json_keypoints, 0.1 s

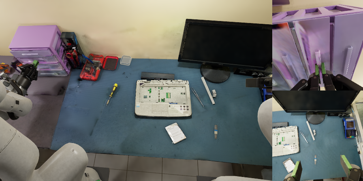R 349 -361 412, 50 -1 -87, 3 -100 2, 88. L 583 680 167, 98 -22 0, 0 1 100, 7. Camera -3 -5 983, 47 10 -88, 9 -99 -7
{"right": {"points": [289.9, -360.3, 516.1, 347.9, -307.3, 410.7, 351.0, -414.8, 413.2]}, "left": {"points": [466.0, 706.2, 166.0, 583.1, 680.3, 180.3, 583.2, 680.1, 152.9]}}

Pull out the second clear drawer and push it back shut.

{"left": {"points": [466.0, 706.3, 166.2, 583.1, 680.2, 176.6, 583.2, 680.2, 156.6]}}
